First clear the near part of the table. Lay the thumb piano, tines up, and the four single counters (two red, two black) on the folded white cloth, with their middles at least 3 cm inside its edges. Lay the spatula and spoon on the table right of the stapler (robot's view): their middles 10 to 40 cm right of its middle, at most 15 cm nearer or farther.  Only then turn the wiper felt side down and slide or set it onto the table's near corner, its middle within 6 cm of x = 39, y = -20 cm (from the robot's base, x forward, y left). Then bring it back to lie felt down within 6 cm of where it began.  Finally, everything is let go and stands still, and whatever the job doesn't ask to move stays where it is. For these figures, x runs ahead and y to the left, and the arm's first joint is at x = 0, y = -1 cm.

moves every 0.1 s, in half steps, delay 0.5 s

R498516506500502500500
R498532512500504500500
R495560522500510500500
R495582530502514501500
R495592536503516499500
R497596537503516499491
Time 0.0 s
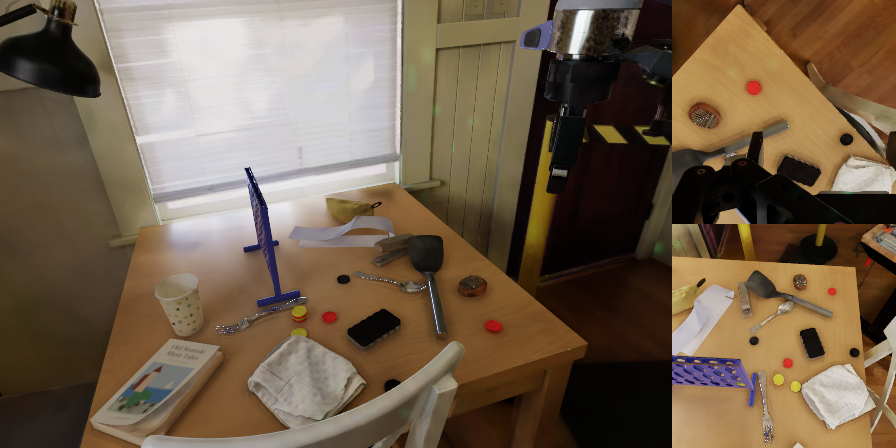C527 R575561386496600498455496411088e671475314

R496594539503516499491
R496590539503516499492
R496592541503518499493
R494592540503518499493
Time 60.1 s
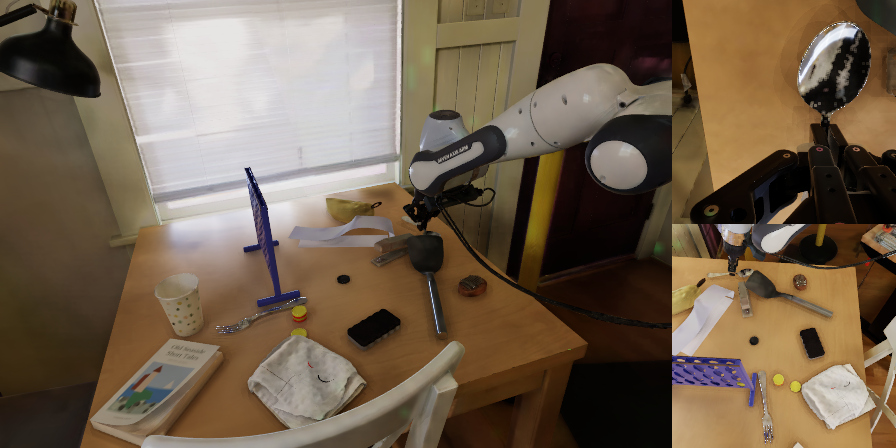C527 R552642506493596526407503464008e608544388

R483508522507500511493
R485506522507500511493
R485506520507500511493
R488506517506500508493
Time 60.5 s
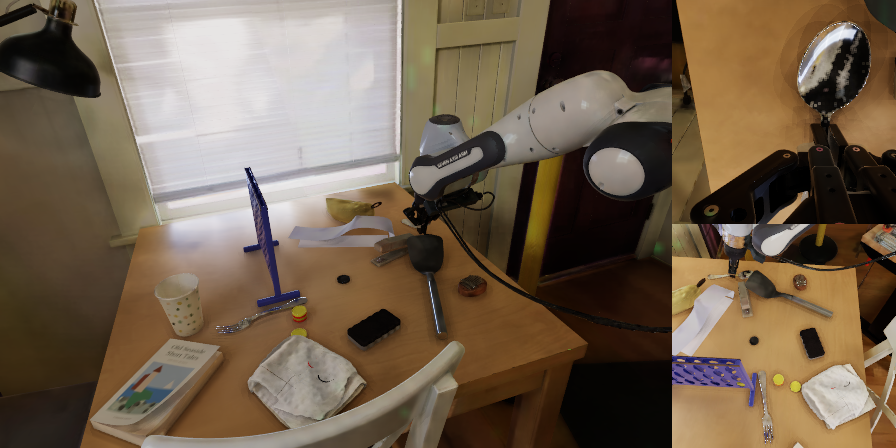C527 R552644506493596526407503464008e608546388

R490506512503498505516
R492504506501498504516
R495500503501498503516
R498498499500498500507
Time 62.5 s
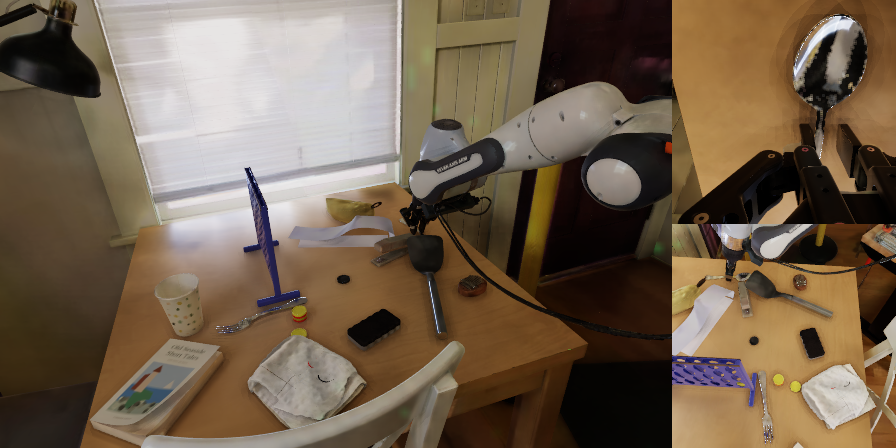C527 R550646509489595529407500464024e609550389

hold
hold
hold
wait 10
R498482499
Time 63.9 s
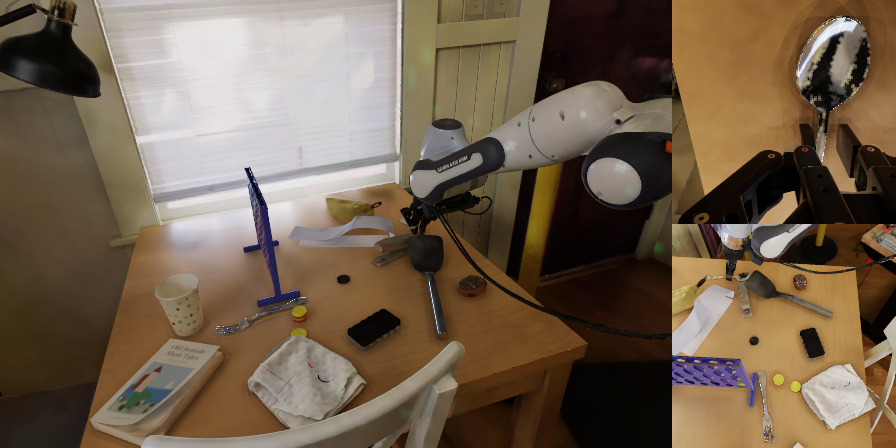C527 R551645509489595529407500465024e609550389

R498464499
R487426488
R476396476500498500500
R459404456498496499500
R448424439496496499500
R446450431497496497500
R445478428497496497507
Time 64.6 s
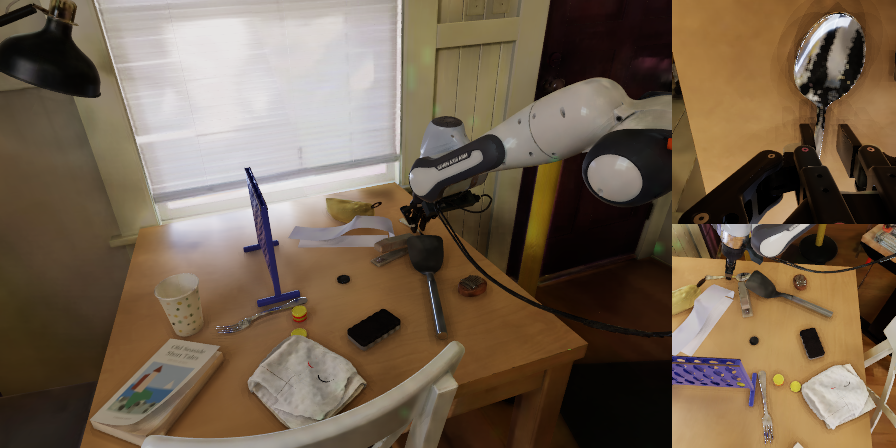C527 R550642509489595529407500464024e609546388

R444494430497498495507
R443500434499500496506
R442500438499500496506
R441500440501500496506
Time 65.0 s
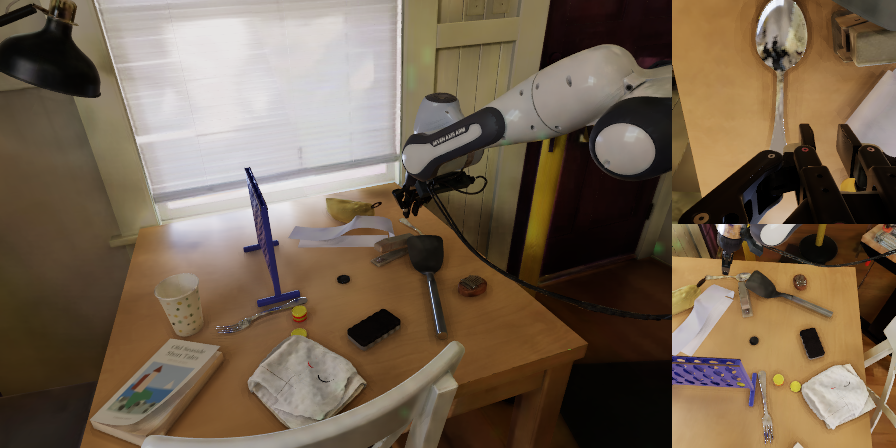C527 R540627501487595527408499461024e606536384

R440498443501498496500
R442496444501498496505
R442496446502498494505
R440496445502500494505
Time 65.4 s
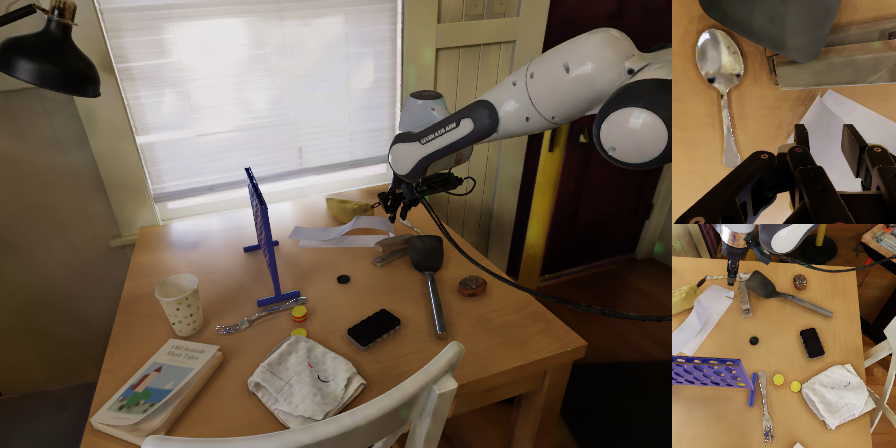C527 R531627491487596525409498459032e602531379

R438498445502500494506
R438498445503498497506
R437498449503498497506
R437504449503498497505
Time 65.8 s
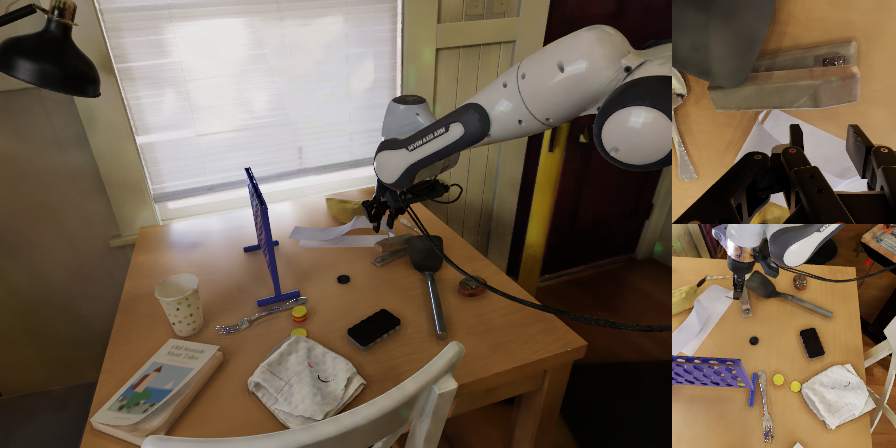C527 R520627480486596523410498456042e598530375

R437510449504498495500
R437514455
R452514474
R462526488505500497500
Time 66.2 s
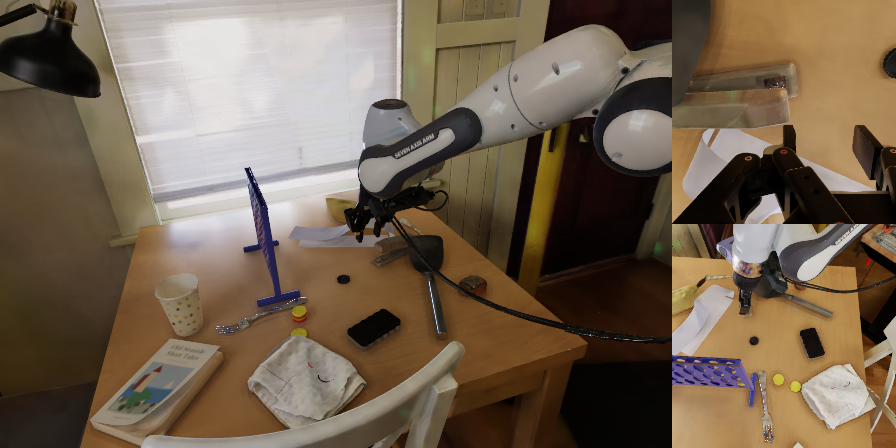C527 R509627468486597521411498454048e594529370

R470538501
R474544509
R471544512
R469538513506502500500
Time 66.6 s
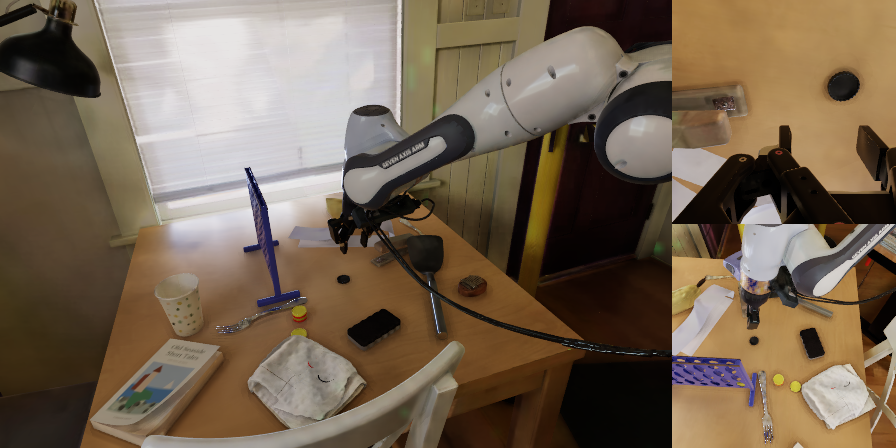C527 R501628459487597520412498452052e591529367

R468530515506502500500
R472526516506502502500
R476526517506502502500
R479528519506502502500
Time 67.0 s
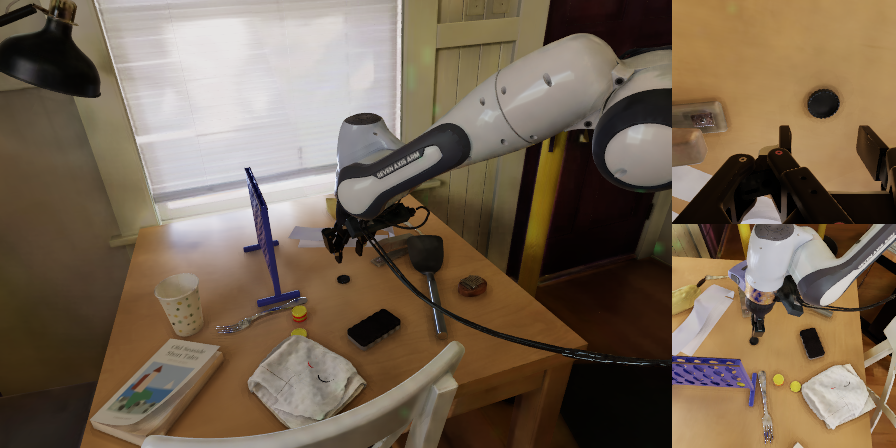C527 R500632456489598519413499451052e589531366

R479528519506502502500
R479526521506502502500
R479520521508502502500
R481516521508502502500
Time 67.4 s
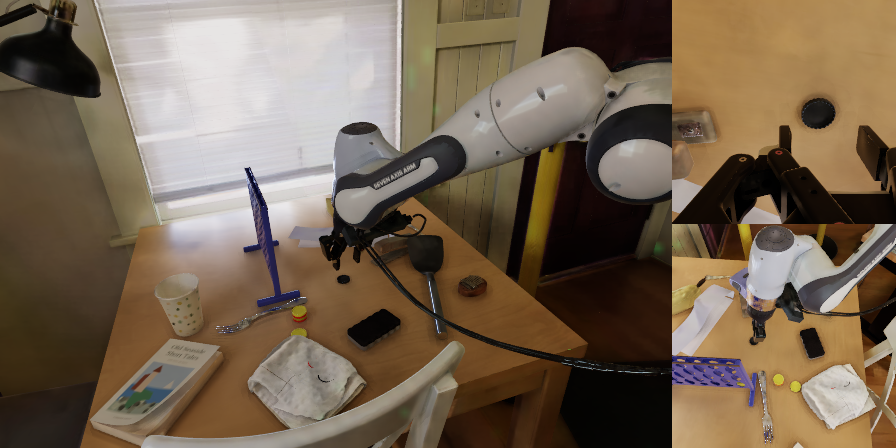C527 R498635455489598519413499451052e588534366

R481512521508502502500
R480510523507502504500
R480510523507502504500
R480510523507502504500
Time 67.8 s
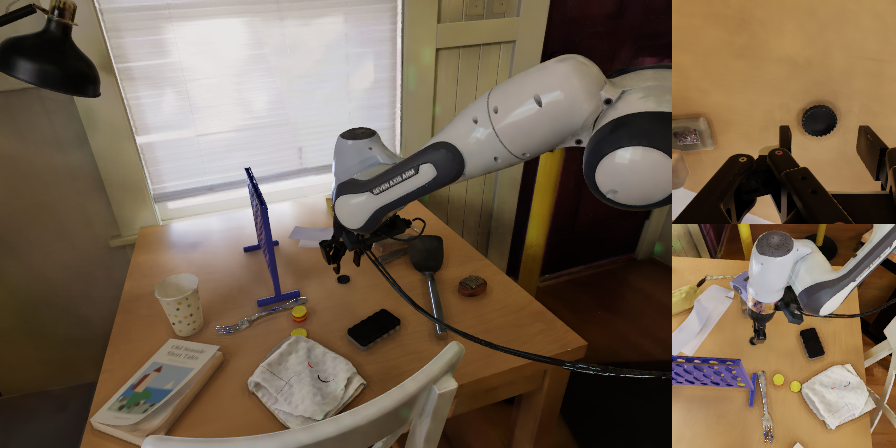C527 R498637455489598518413500451052e588536366

R479508521507502504500
R478500518505502504500
R479492514505500506500
R484488510
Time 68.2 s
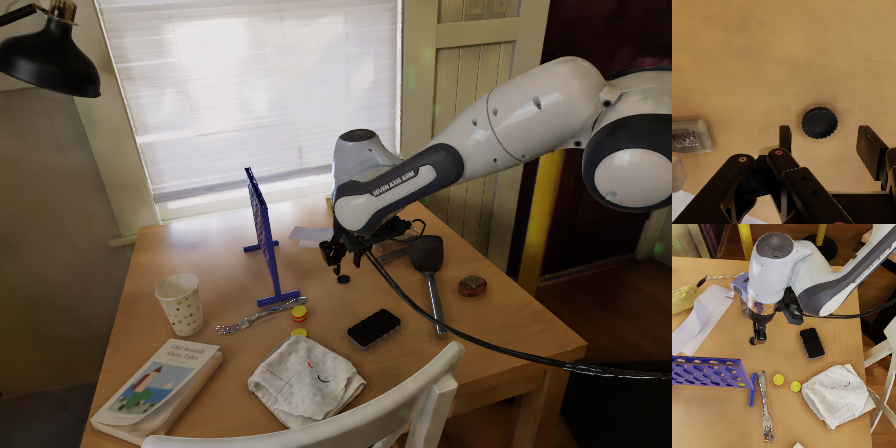C527 R498638455490598519413500451052e588537366

R492488504
R498492499
R501496496
R504500495
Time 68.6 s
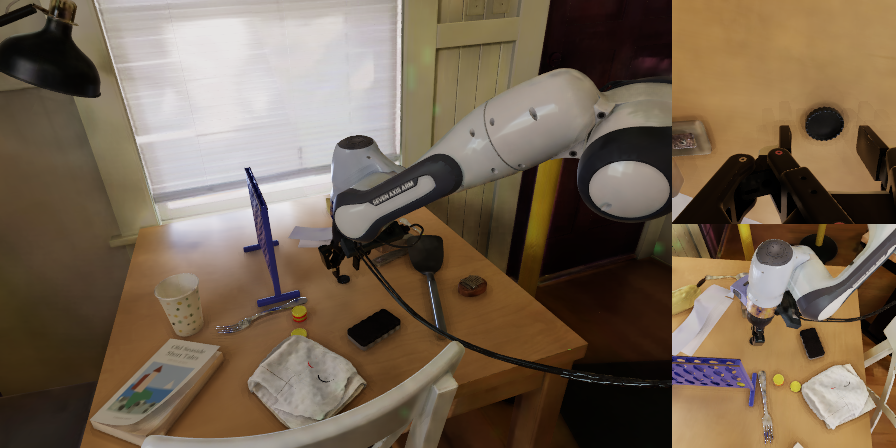C527 R497641457490597521412501452052e588540367

R504500495
R504500495
R506500495
R505500497
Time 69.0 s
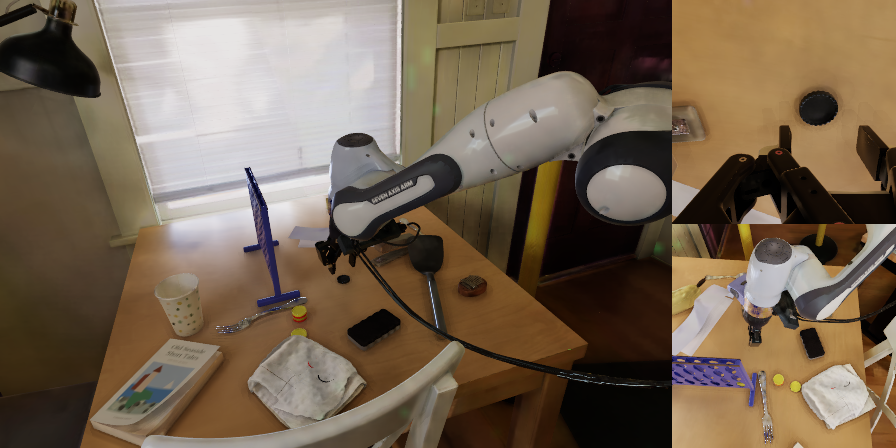C527 R495639458488597522412500452052e588541367

R505500497
R505500497
R503498497
R503498497
R503496499
R503496499
R501496498
R501496498
R501496498
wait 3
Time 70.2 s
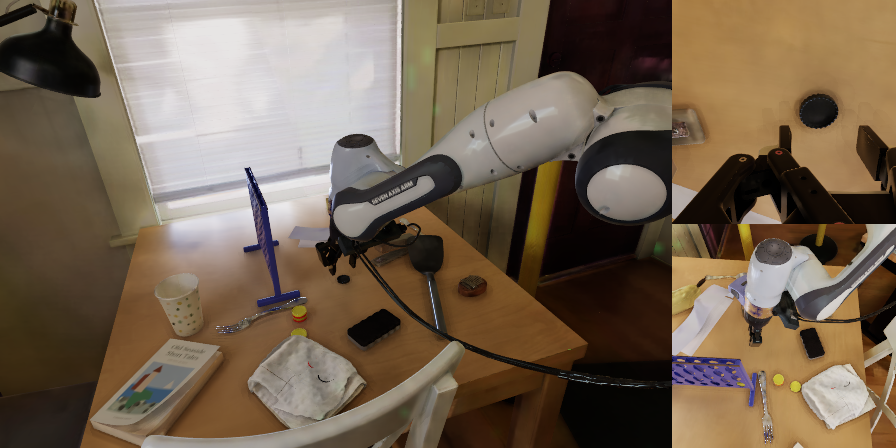C527 R496639458488597522412500452052e588541367

hold
hold
hold
R500512500
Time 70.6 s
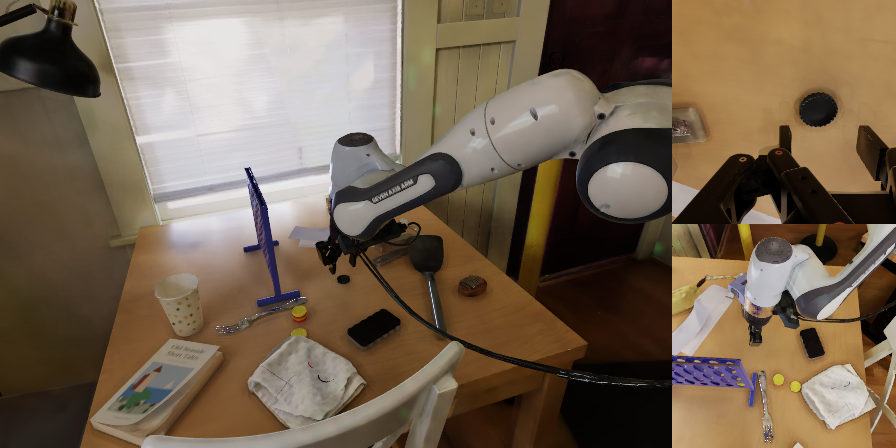C527 R496639457488597522412500452052e588540367

R500520500
R500526500
R497530501
R494530505
R492528506
R491528508
R489530507
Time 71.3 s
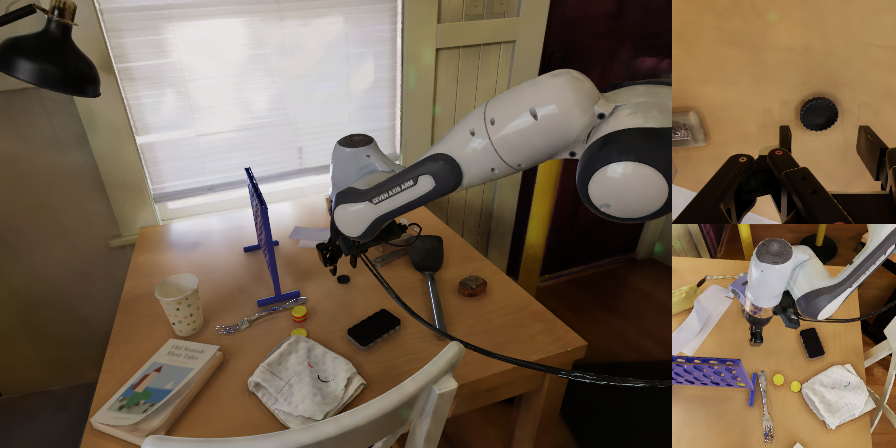C527 R497640457489597521412500452052e588540367

R489528507
R487522508
R487518508
R487514508
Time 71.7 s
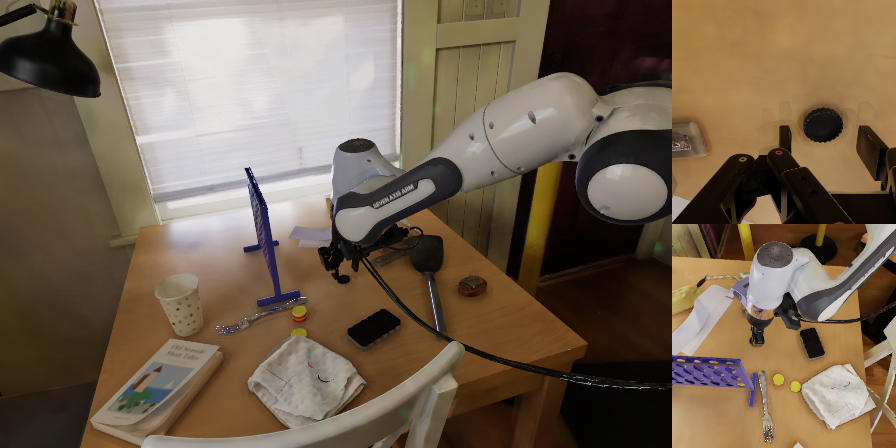C527 R497643456489597521412501452052e588541367

R486512510
R487512508
R487510508
R487506508
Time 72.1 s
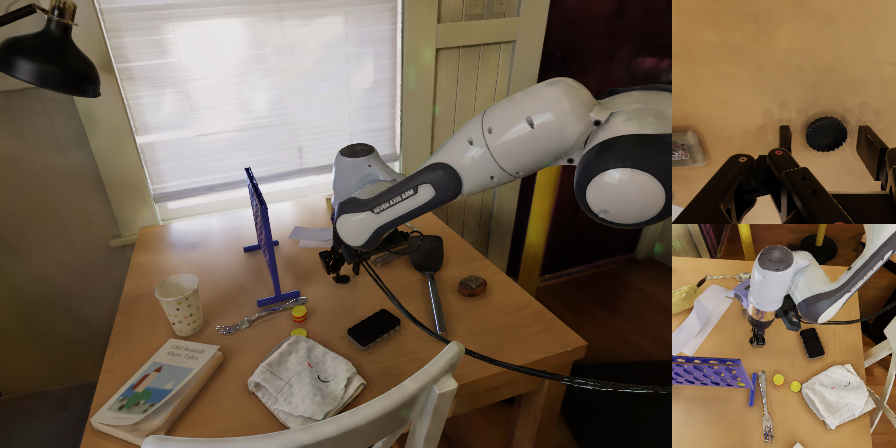C527 R497645456489597521412501452052e588542367

R489502507
R494498506
R498496506
hold
hold
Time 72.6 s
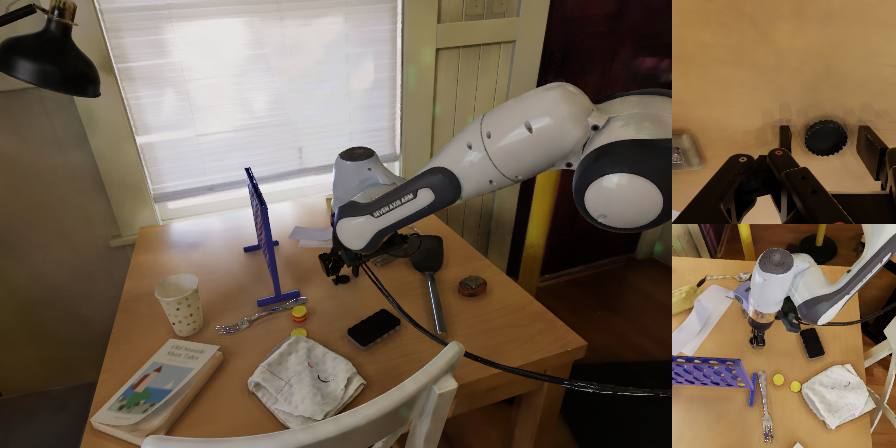C527 R497646456489597521413501451052e587544368

R502500494
R502502494
R502502494
R504500495
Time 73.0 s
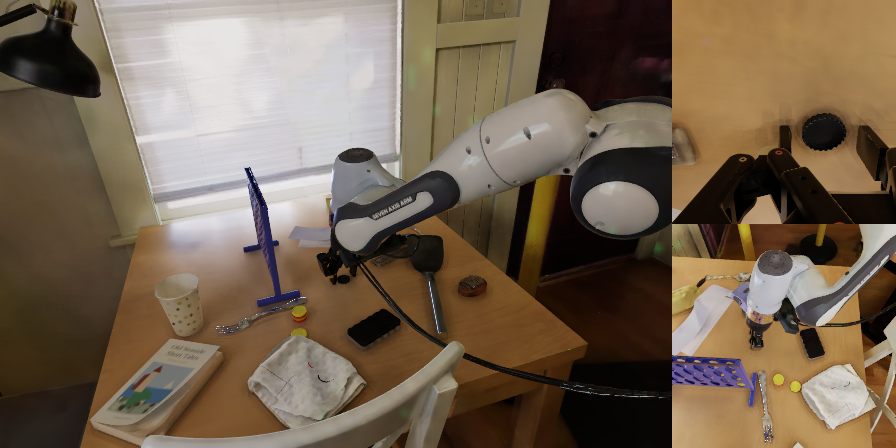C527 R496646458488597522413500451052e588546368

R504500495
R503500497
R503500497
R503500497
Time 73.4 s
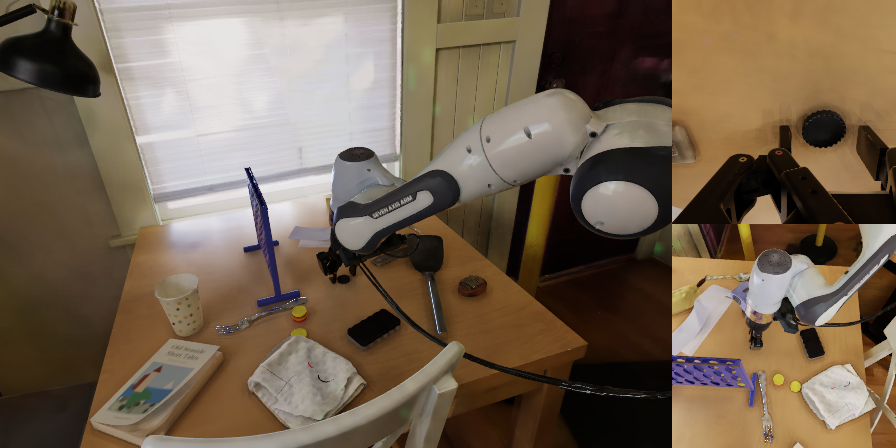C527 R495646458487597522413500451052e588546368

R503500497
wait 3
R501498498498500499460
R501498498498500499460
R501498498500500500460
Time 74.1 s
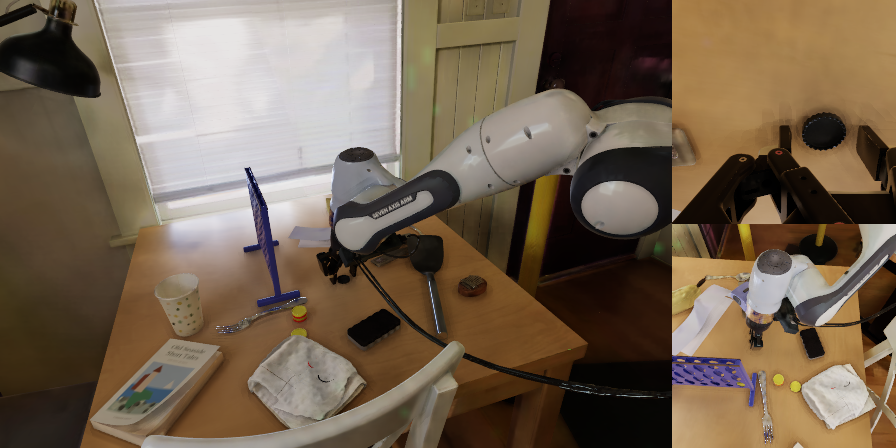C527 R496646457488597522412500452052e588546368

R500498500500500500460
R500500500500500500469
R502500501500500500470
R502500501500500500470
R502500501500500500470
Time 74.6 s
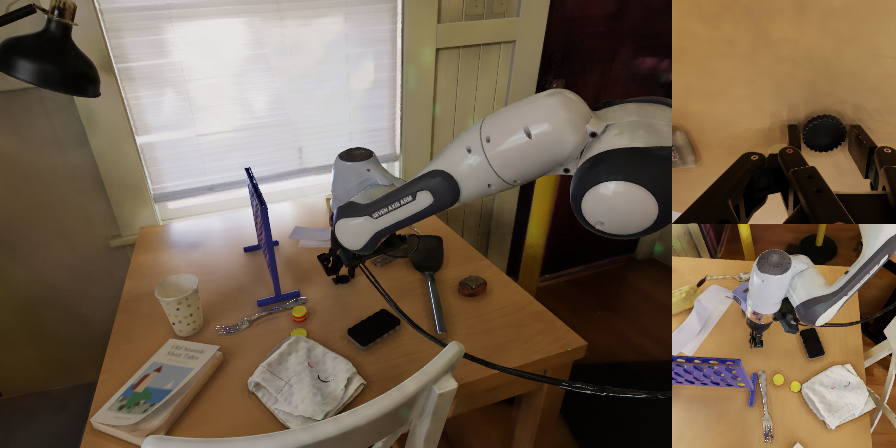C527 R496646457488597521412500452032e588546368

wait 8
R502480501
R502462501
R495430469499492497490
R490404438495482496490
R487416408494474494490
R487436389492468493490
R489460381492466493490
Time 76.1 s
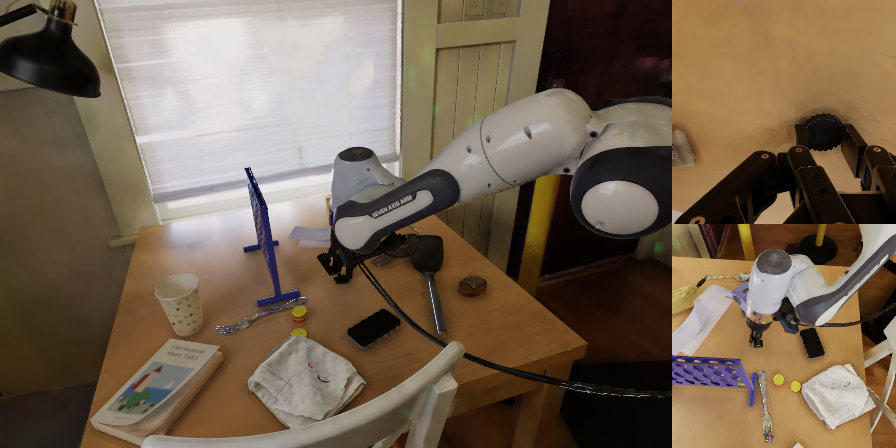C527 R495644458488597522412500452030e588543367

R499482410494472494490
R502492415496472492490
R499494418496470492490
R493494410495466494490
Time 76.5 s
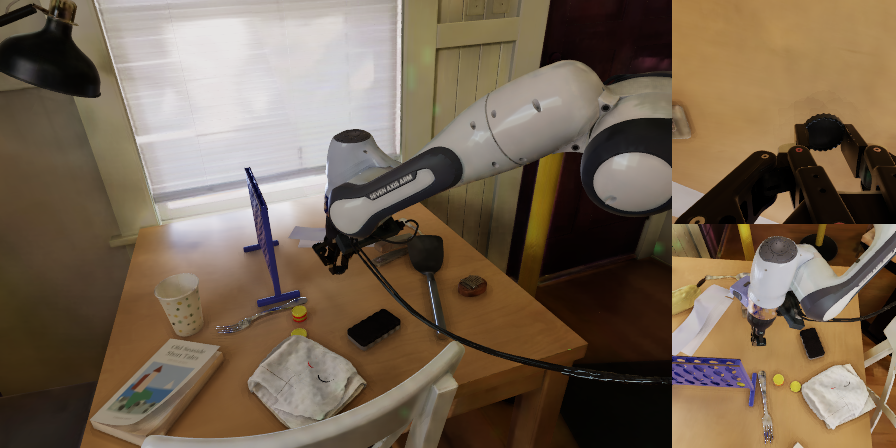C527 R492634450487597519417499445030e588535364

R491490428499472496490
R490488426499470496490
R491488424502468494490
R487488414500466494490
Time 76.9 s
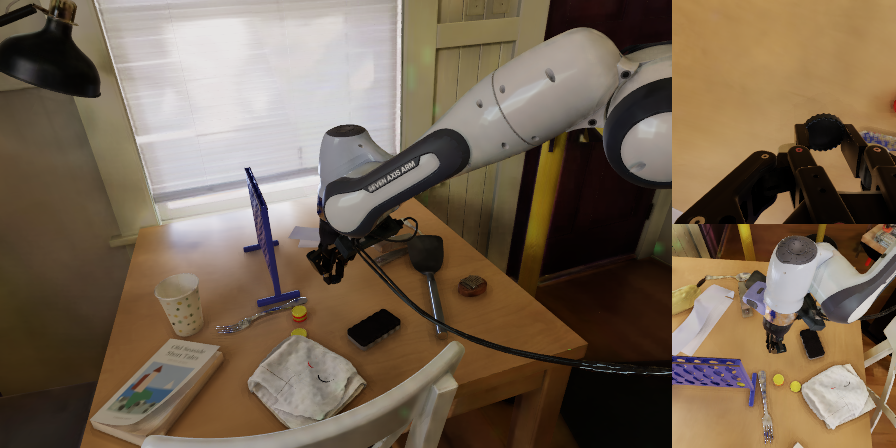C527 R491633435488598513424499435030e587527360

R489488434501472496490
R488488431502470494490
R489488427502468494490
R488488419500466494490
